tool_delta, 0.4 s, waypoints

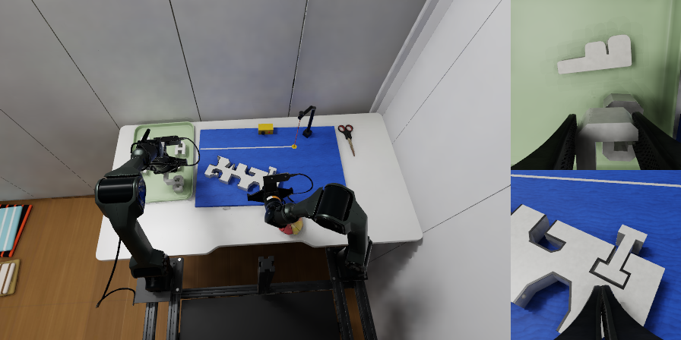R 45 987 466, -12 62 78, 99 -1 15, 0. L -331 973 523, -3 98 19, 99 0 13, 38. Camera 1057, 0 88 47, 100 0 0

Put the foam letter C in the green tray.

L496424511503501484480
